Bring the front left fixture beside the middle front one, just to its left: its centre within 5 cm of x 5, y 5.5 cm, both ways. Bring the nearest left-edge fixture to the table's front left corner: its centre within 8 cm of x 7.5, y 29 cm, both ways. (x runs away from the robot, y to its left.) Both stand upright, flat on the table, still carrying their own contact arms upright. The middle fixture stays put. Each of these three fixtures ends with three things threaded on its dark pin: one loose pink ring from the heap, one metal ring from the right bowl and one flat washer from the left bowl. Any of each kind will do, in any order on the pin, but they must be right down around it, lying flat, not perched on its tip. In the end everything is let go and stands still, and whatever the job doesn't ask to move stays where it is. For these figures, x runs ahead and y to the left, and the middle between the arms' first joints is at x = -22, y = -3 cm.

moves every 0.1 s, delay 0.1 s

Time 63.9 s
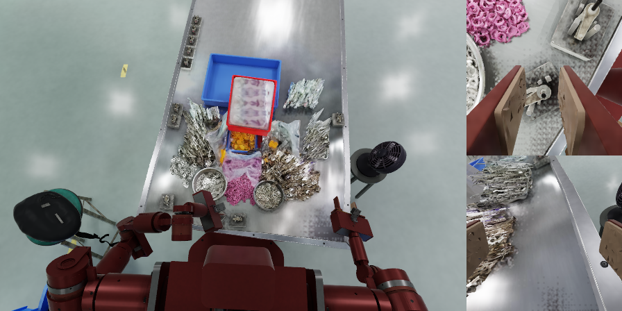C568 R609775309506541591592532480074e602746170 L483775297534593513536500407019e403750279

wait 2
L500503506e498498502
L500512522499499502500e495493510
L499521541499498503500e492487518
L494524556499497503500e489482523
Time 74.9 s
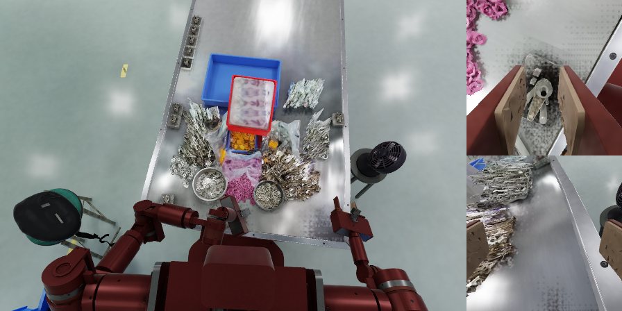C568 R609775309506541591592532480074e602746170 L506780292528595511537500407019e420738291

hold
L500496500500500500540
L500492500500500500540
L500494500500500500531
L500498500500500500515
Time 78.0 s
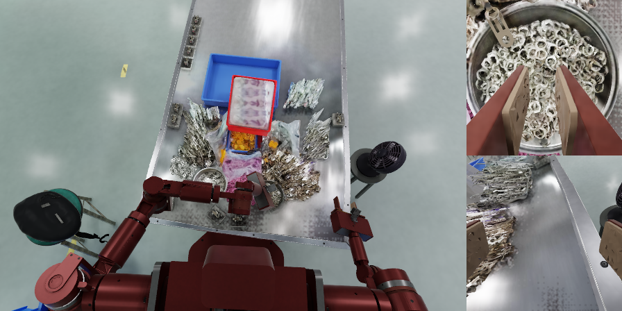C568 R609775309506541591592532480074e602746170 L534783317538591514534500406015e435712303

hold
L503502502500503500500e502501499
L510507504502510499500e505503496
L514509506503515498500e507505495
L512507505502512498500e505505496
L506503502501504498500e502502498
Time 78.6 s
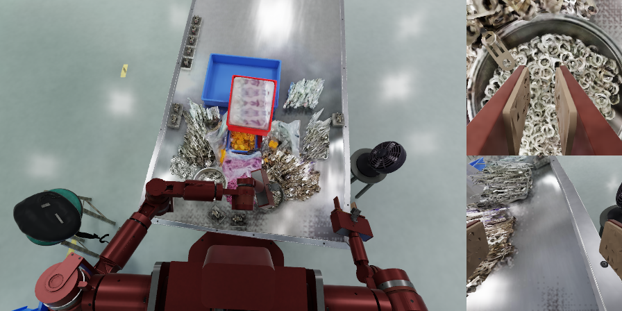C568 R609775309506541591592532480074e602746170 L538785320542590511518504402015e436713302

hold
hold
hold
hold
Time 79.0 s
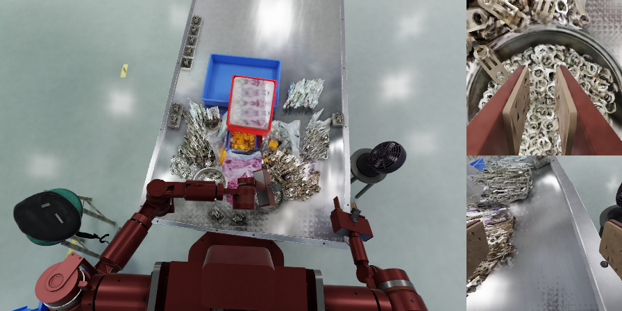C568 R609775309506541591592532480074e602746170 L539785319544589510516503401015e437714302

L499502501
L498503502
L498503501
L499502501
L500502501
L500503500
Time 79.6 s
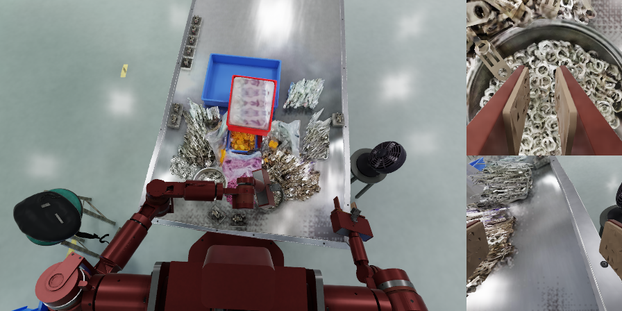C568 R609775309506541591592532480074e602746170 L539786320544589510516503401015e436714302

L500503500e501495502
Le501494503
L500501501
hold
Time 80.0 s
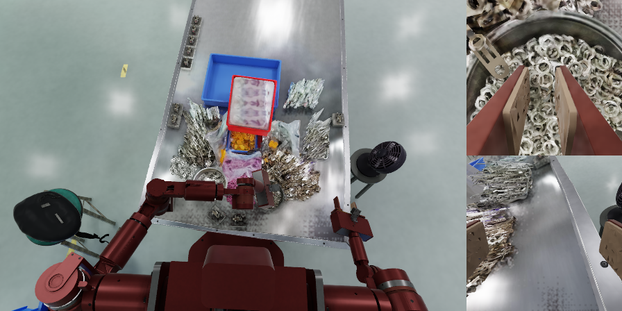C568 R609775309506541591592532480074e602746170 L539788320543589510516503401015e437713302

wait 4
L500502500
L500504500
L500504500
L500503499
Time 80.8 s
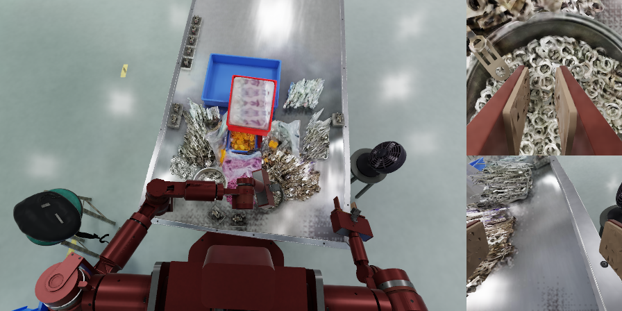C568 R609775309506541591592532480074e602746170 L539788320544589510516503401015e437713302

L500503500
L500502500
hold
hold
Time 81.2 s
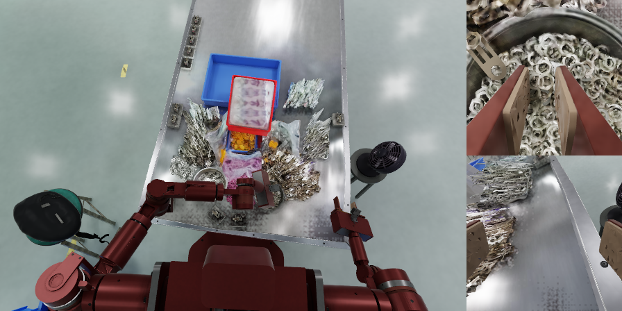C568 R609775309506541591592532480074e602746170 L539789320544589510516503401015e437714302

hold
hold
L500501500
L500502500
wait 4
L500500500500500501491
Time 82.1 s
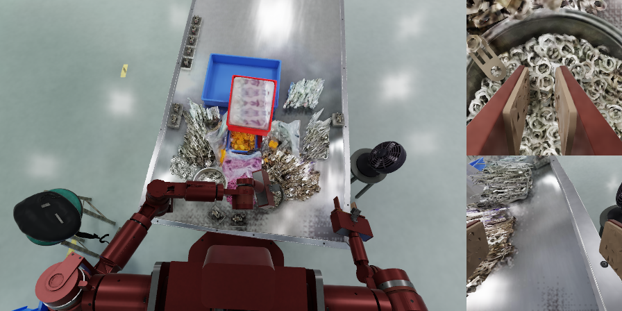C568 R609775309506541591592532480074e602746170 L539789320545589510516503401015e437714301

L500500500500500501491
hold
hold
hold
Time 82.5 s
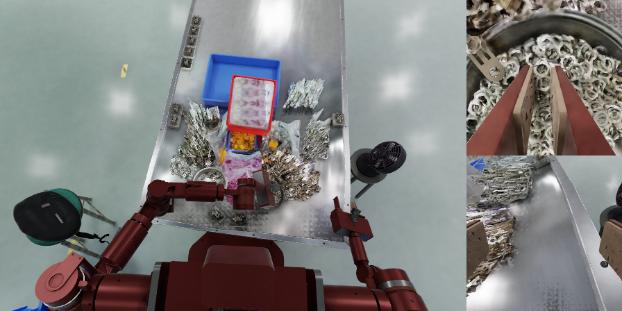C568 R609775309506541591592532480074e602746170 L539789320544589510516504401009e437714301

L500498500
L500496500
L500491500
L500487500
L500486500
L501485500
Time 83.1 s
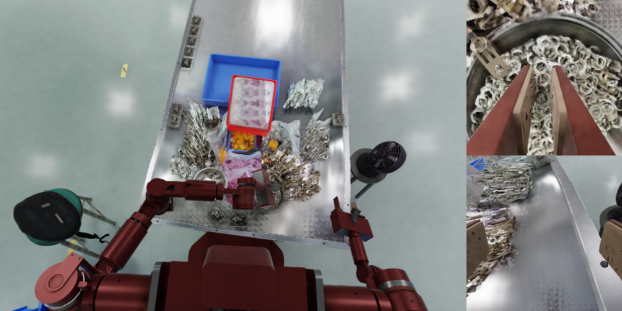C568 R609775309506541591592532480074e602746170 L539786320543590510516504401009e437712302

L501485500
L500485500
L500486500
L500493501e499490504
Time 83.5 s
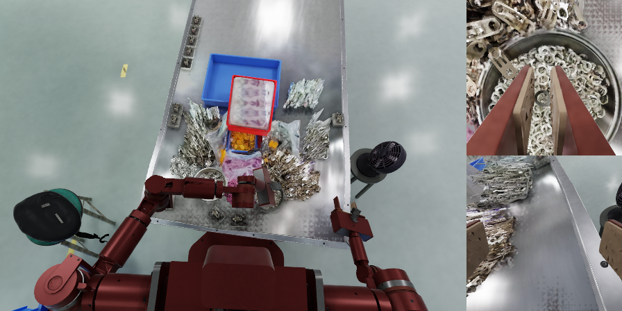C568 R609775309506541591592532480074e602746170 L539780320543590510516504401009e436709304

L501498501e499493503
hold
hold
hold
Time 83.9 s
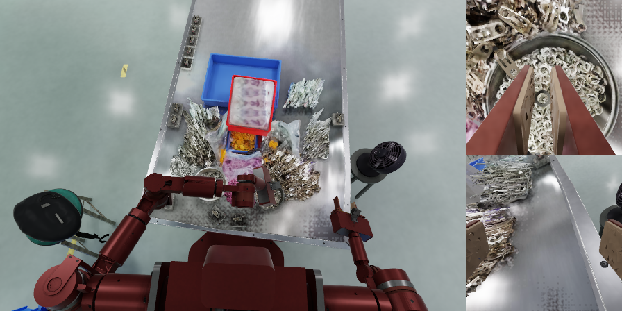C568 R609775309506541591592532480074e602746170 L538779320543590510516503401009e436707305

hold
L497500500e495502501
L487502501498500499500e486505503
L474505502496501499500e473510506
L461508504494501500500e462514506
L450509504493501500500e452518504
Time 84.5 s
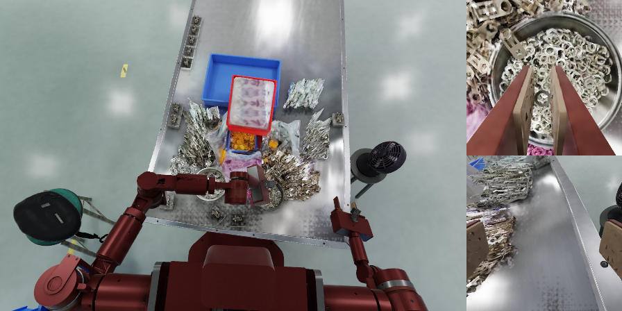C568 R609775309506541591592532480074e602746170 L531780321544590507515500401009e427710307

L440507503494502499500e440521501
L431506501495502498500e431522495
L424504499495501498500e425521488
L418502497496501498500e423518480
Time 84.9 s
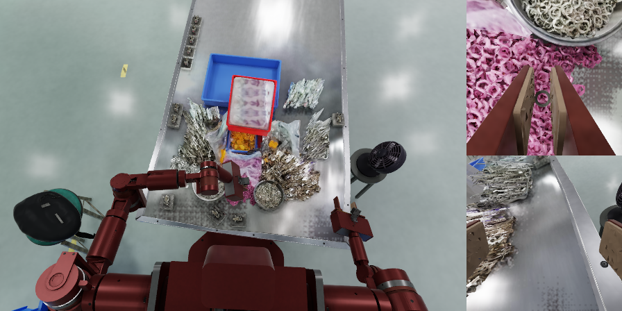C568 R609775309506541591592532480074e602746170 L505782323545589498511492401009e403718307

L415499493498502498500e422515472
L413496489501502499500e423510465
L413494485502502501500e427504459
L417493482503503502500e434499456
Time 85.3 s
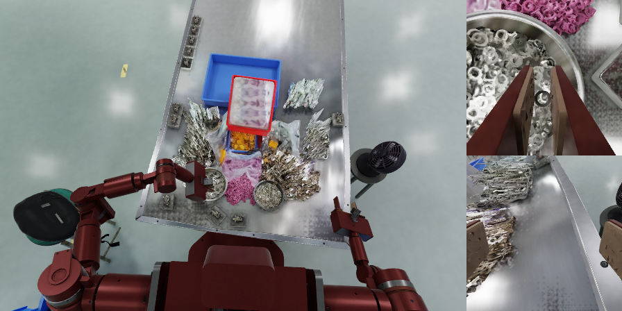C568 R609775309506541591592532480074e602746170 L470781321547588495507491401009e371723296

L423491479504503503500e442494454
L430490478504503504500e450490455
L441490479504503504500e459488460
L453491481503503504500e469488466
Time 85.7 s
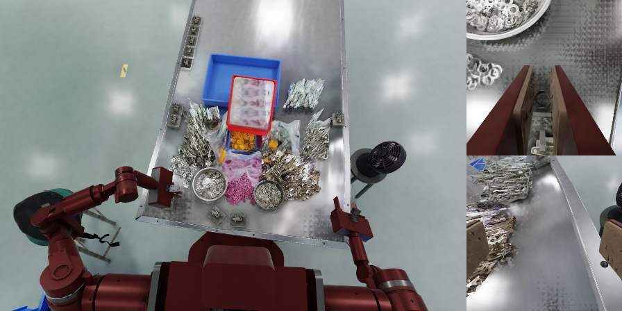C568 R609775309506541591592532480074e602746170 L439777314543590498502497400009e347721279

L466493484503502504500e479490475
L480496491502501502500e488494484
L492499496e495498494
hold
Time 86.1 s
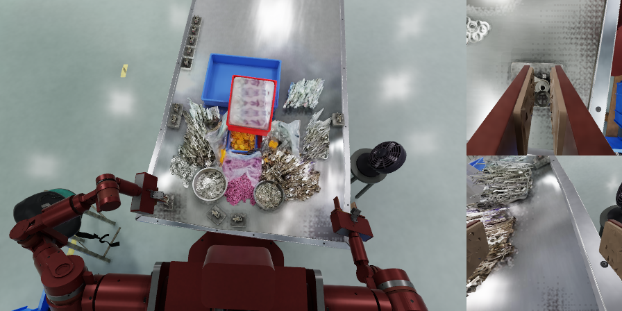C568 R609775309506541591592532480074e602746170 L426774309540592500499501400009e338718270

hold
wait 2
L502505500e502502502
L506514501e505507502
L507515500e506508502
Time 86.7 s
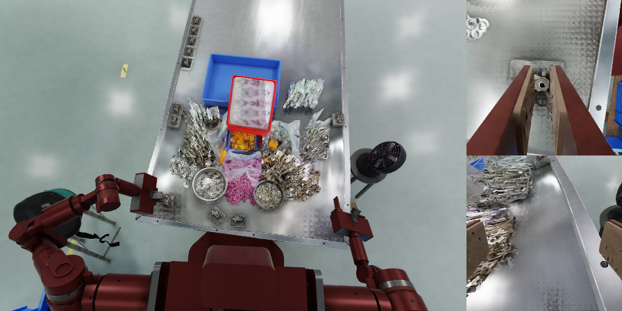C568 R609775309506541591592532480074e602746170 L426776309540592500499501400009e338718270

L504508499e503504501
hold
hold
hold
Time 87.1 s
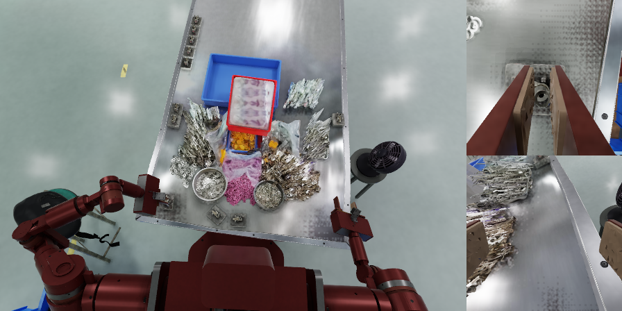C568 R609775309506541591592532480074e602746170 L428779308540592500499501400009e339720270

hold
L500501501
L500502501
L500503501
L501503501
L501502500e504507499
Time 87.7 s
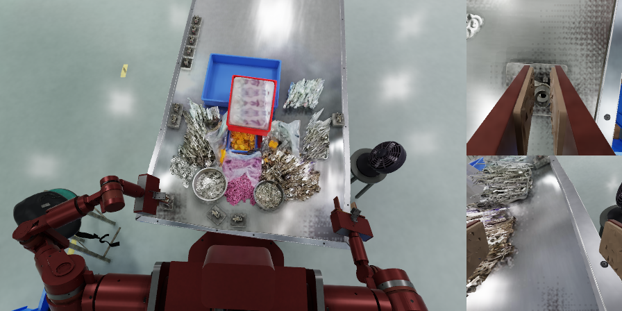C568 R609775309506541591592532480074e602746170 L428779309540592500499501400009e339720270

Le503506499
hold
hold
hold
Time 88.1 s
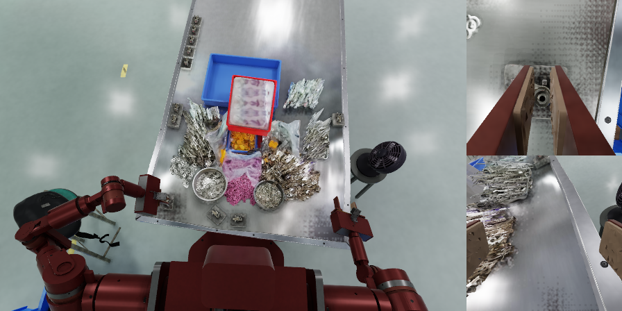C568 R609775309506541591592532480074e602746170 L428780309540592500499501400009e340721269

L499500500
L499501500
L499502501
L500503500
L500503500e504508497
L500503500e504509497
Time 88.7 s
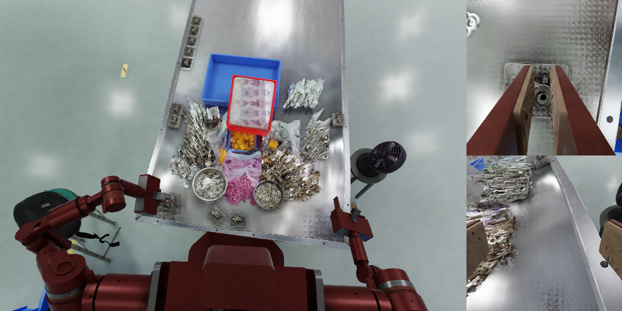C568 R609775309506541591592532480074e602746170 L428781309540592500499501400009e340722269

L500504499
L500504500
L500503500
hold
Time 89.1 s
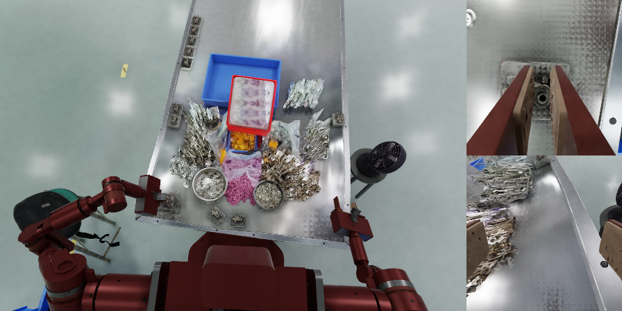C568 R609775309506541591592532480074e602746170 L428782309540592500499500400009e341724268

hold
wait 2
L500500500500500500507
L500500500500500500507
hold
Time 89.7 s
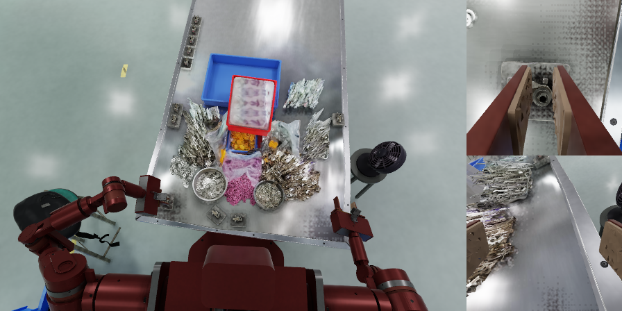C568 R609775309506541591592532480074e602746170 L428782309540592500499500400013e341724268

hold
hold
hold
L500494500
L500488500
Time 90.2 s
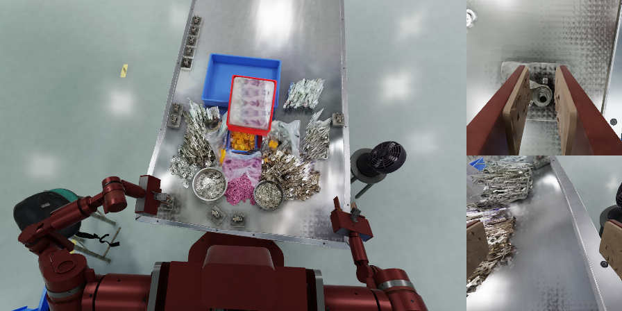C568 R609775309506541591592532480074e602746170 L428782309540592500499500400015e341724268

L499486500
L500485500
L500485500e503502504
L500492501e503504502
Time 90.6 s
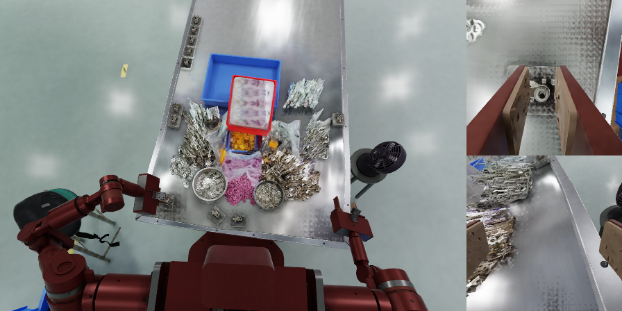C568 R609775309506541591592532480074e602746170 L428776309540592500499501400015e341723269

hold
hold
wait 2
L502501501e502501503
L509503504499498500500e507503508
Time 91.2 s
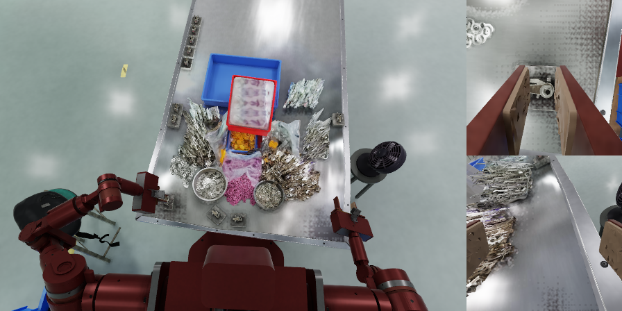C568 R609775309506541591592532480074e602746170 L428775310540592501499501400015e342724270

L519505509498495499500e514507515
L529508514498493499500e521510520
L538510517498492499500e528511526
L547510519498491499500e535512530
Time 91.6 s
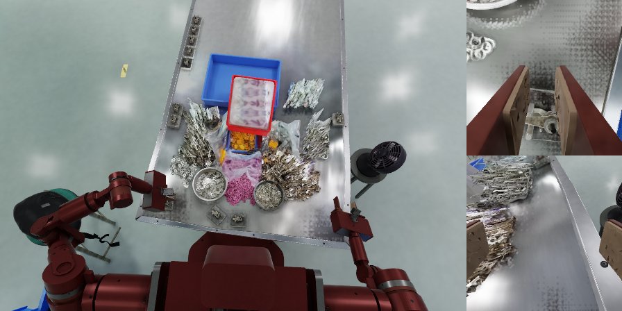C568 R609775309506541591592532480074e602746170 L437778313540591500508497400015e349727276

L555510519498490499500e541511532
L562509518498490499500e547509533
L567507517499490499500e553506533
L572505515500489499500e558503531
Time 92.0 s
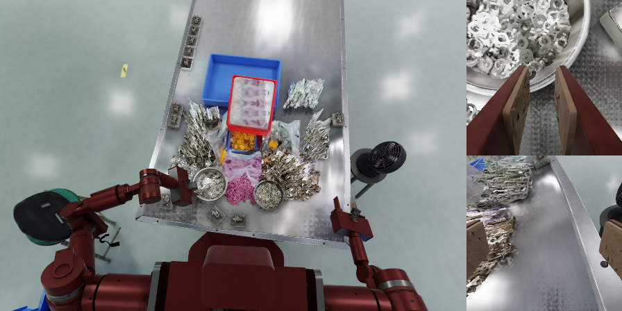C568 R609775309506541591592532480074e602746170 L461783319541591504524493403015e367731289

L576502512502490499500e562499529
L578498508503491499500e564495525
L577494504504491498500e565492520
L576490500506492497500e564489515
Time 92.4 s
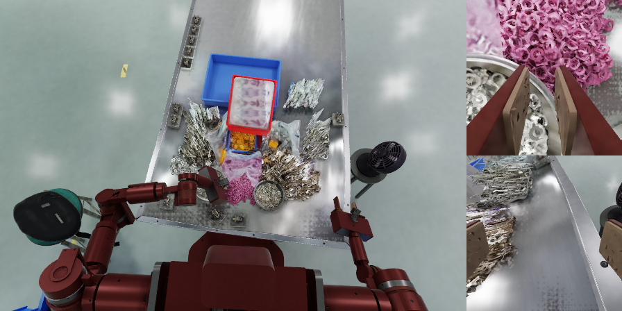C568 R609775309506541591592532480074e602746170 L492783323541590512540494408015e394730299

L573487497507493497500e562486511
L569485494507494496500e559484506
L563484492507495495500e554484501
L556483490507495495500e548485498
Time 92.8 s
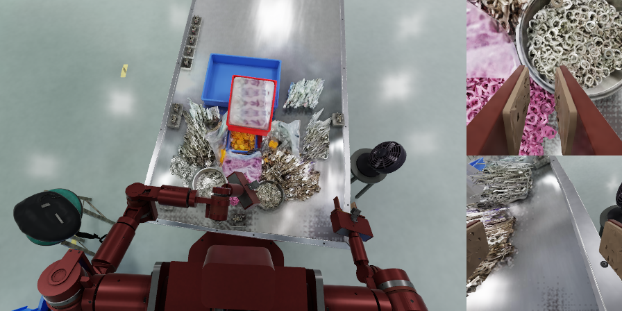C568 R609775309506541591592532480074e602746170 L522779320544586525550499413015e419725302

L548484490507496496500e541486496
L538486490506498496500e533488495
L528489492504499497500e522491496
L516493495e513495497
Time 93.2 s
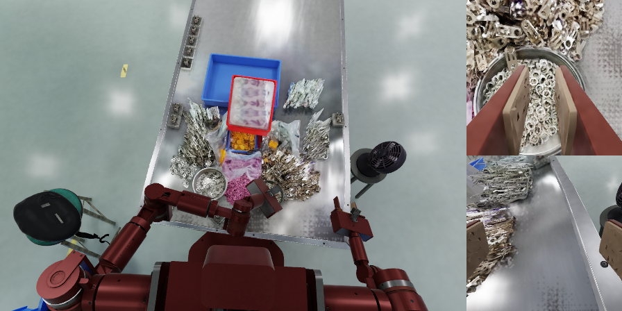C568 R609775309506541591592532480074e602746170 L540773315548581534555503417015e434719300

L506497498e505498499
hold
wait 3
L501514501e499507496
L503542502e499520488
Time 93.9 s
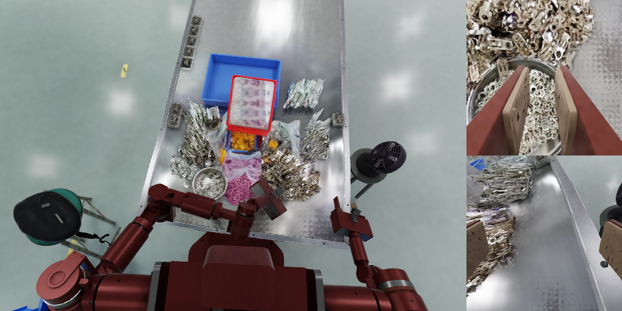C568 R609775309506541591592532480074e602746170 L543772315548580536555504417015e437719299

L502548500e500522486
L500525498e499511493
L500505498
hold
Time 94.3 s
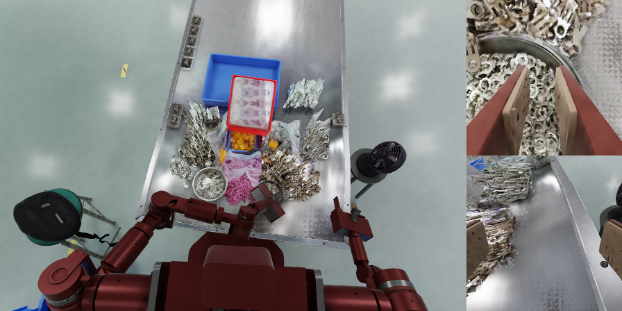C568 R609775309506541591592532480074e602746170 L544786314548580535555504416015e437725295

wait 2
L500502501
L500503501
L499503502
L499502502
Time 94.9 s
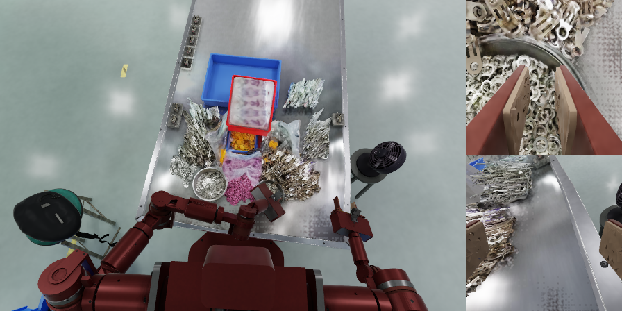C568 R609775309506541591592532480074e602746170 L544786314548580535555504416015e437725295

hold
L500502500
L500504500
L500503500
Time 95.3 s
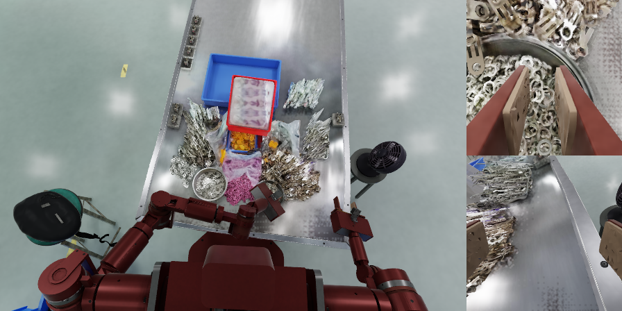C568 R609775309506541591592532480074e602746170 L544787315548580535555503417015e437725295

hold
L500502500
hold
hold
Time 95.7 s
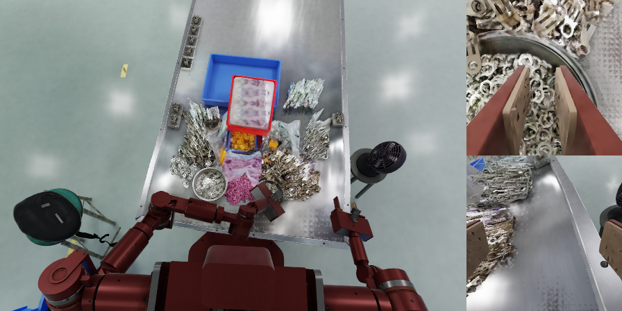C568 R609775309506541591592532480074e602746170 L544787315548580535555503417015e437725295

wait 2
L500501499
L499502498
L499503498
L499502499
L500502500
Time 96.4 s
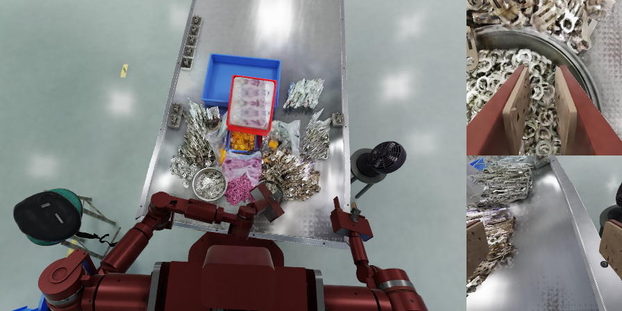C568 R609775309506541591592532480074e602746170 L543788315548580535555504417015e437726294

L500503500
L500503500
L500503500
L500502500
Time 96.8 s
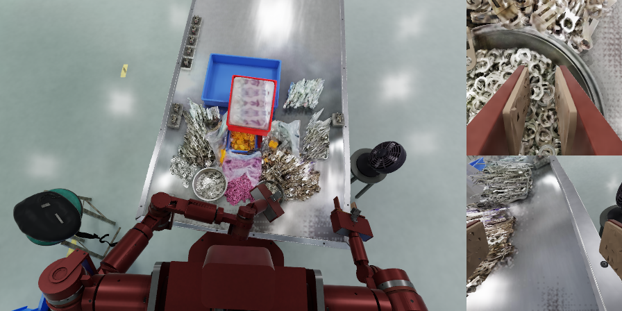C568 R609775309506541591592532480074e602746170 L544789315549580536555504416015e437726294

hold
hold
hold
L500501499500500499491
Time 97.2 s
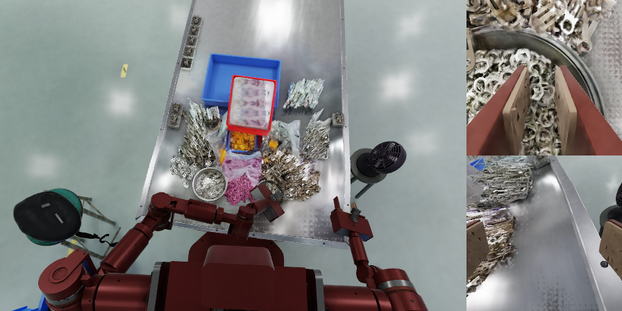C568 R609775309506541591592532480074e602746170 L544789315549579536555504416015e437726294

L500501499500500500491
hold
hold
hold
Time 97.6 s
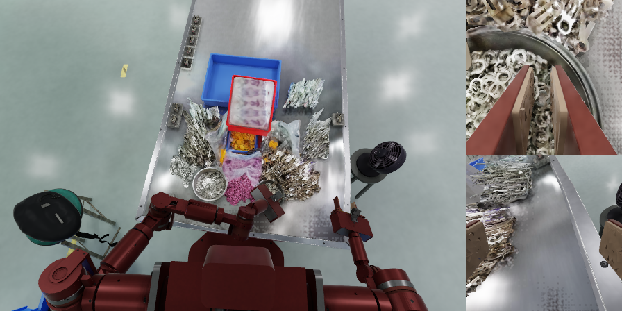C568 R609775309506541591592532480074e602746170 L544789315549579536555503416009e437726294

L499499500
L499497500
L499492500
L500487500
L500487500
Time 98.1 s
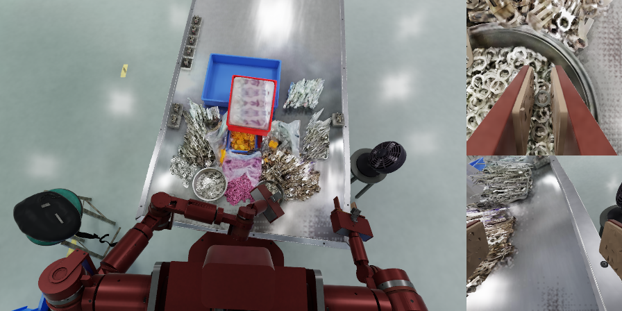C568 R609775309506541591592532480074e602746170 L543788314548580535555504416009e437726294

L500493500
L500498500
hold
hold
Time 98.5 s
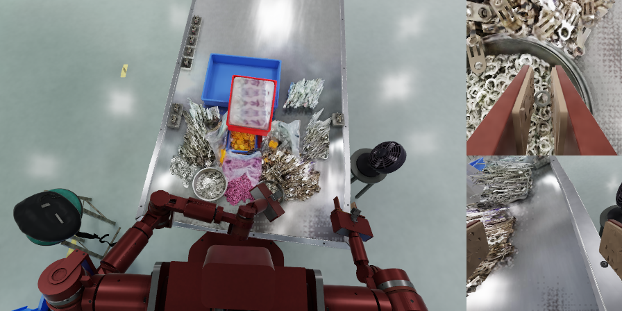C568 R609775309506541591592532480074e602746170 L543785315548580535555504416009e436725296

L496500497499501500500e496502501
L485500489497504502500e485505503
L471499480496507503500e473509504
L460495472495510504500e462512505
L451491468494512505500e456513503
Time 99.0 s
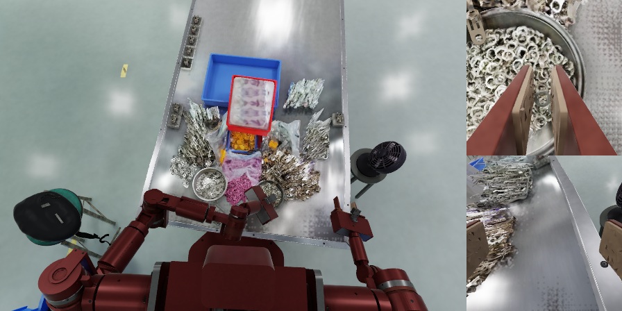C568 R609775309506541591592532480074e602746170 L535784309548583528547503412009e428727297

L446486467495514504500e452512501
L445482468497514503500e451511499
L450482472499513502500e456508497
L460485479500511501500e465506496
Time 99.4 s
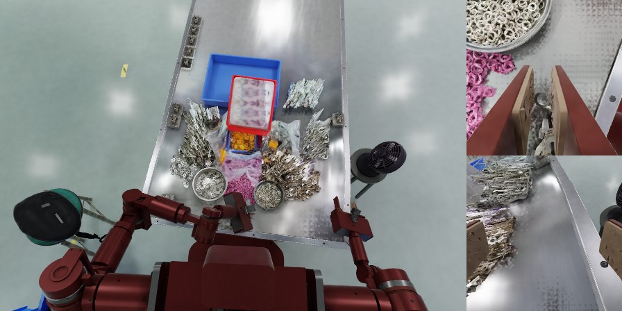C568 R609775309506541591592532480074e602746170 L513777296548587514528500404009e410731298

L474491488500506501500e479504497
L489497496e492501498
L499499499
L500500500
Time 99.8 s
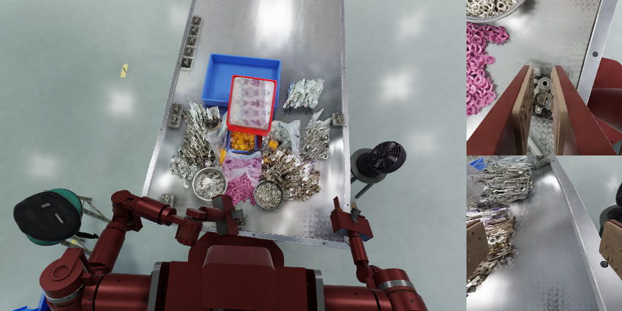C568 R609775309506541591592532480074e602746170 L503774292548587510520501402009e402733298

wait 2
L503505500e501502499
L508514501e504505496
L509515501e505505496
L505508500e503503498
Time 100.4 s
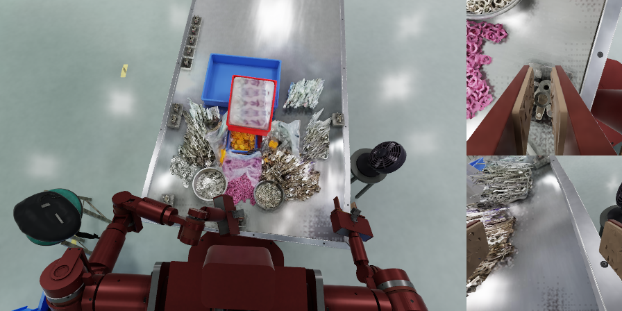C568 R609775309506541591592532480074e602746170 L505777292548587510521500402009e402734297

L502501500
hold
hold
hold
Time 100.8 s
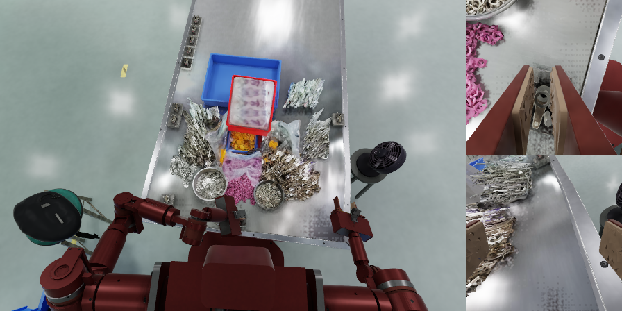C568 R609775309506541591592532480074e602746170 L506779292548587510521500402009e403734296

hold
L501501500
L502502500
L501502499
L500503499
L500503500
Le500506495
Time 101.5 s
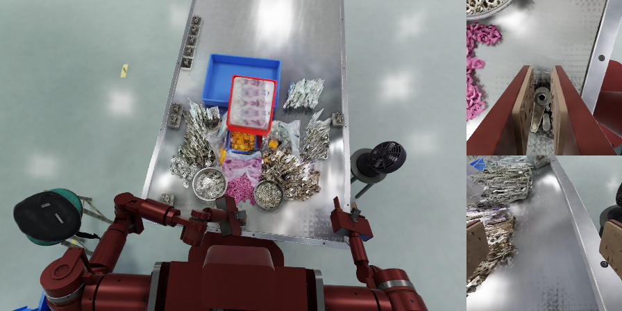C568 R609775309506541591592532480074e602746170 L506779292548587510520500402009e404735296

Le501505496
hold
hold
hold
